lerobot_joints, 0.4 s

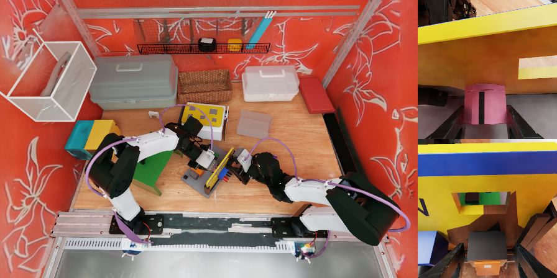R joints 40 77 13 35 -12 -7, 231 -62 58, 52 72 -47, 81 -58 1, 42. L joints -35 100 59 -35 46 88, 210 16 68, -27 -69 -68, -82 53 -21, 33. Camera -117 12 845, 51 3 -86, 2 -100 -2
{"right_j1.pos": 39.8, "right_j2.pos": 77.1, "right_j3.pos": 13.5, "right_j4.pos": 35.0, "right_j5.pos": -12.2, "right_j6.pos": -7.0, "right_grip.pos": 45, "left_j1.pos": -34.7, "left_j2.pos": 100.5, "left_j3.pos": 59.1, "left_j4.pos": -35.2, "left_j5.pos": 45.7, "left_j6.pos": 88.4, "left_grip.pos": 35}

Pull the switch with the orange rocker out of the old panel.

{"right_j1.pos": 40.2, "right_j2.pos": 76.4, "right_j3.pos": 13.2, "right_j4.pos": 32.3, "right_j5.pos": -11.6, "right_j6.pos": -7.0, "right_grip.pos": 0, "left_j1.pos": -34.1, "left_j2.pos": 100.5, "left_j3.pos": 58.8, "left_j4.pos": -34.8, "left_j5.pos": 44.0, "left_j6.pos": 87.7, "left_grip.pos": 0}
